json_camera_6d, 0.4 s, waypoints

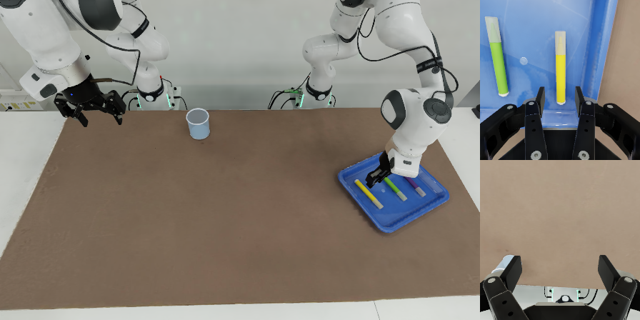R -365 -98 730, 0 52 86, -100 6 -4, 88. L 462 75 935, -4 57 82, -87 38 -31, 43. Camera 875, 2 -58 -81
{"right": {"position": [-0.365, -0.098, 0.730], "rotation": [0.071, 0.853, -0.517, -0.997, 0.061, -0.035], "gripper": 0.088}, "left": {"position": [0.462, 0.075, 0.935], "rotation": [0.489, 0.726, -0.483, -0.872, 0.380, -0.310], "gripper": 0.043}}

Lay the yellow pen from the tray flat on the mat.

{"right": {"position": [-0.365, -0.098, 0.730], "rotation": [0.071, 0.853, -0.517, -0.997, 0.061, -0.035], "gripper": 0.088}, "left": {"position": [0.462, 0.113, 0.985], "rotation": [0.498, 0.712, -0.495, -0.867, 0.399, -0.299], "gripper": 0.042}}
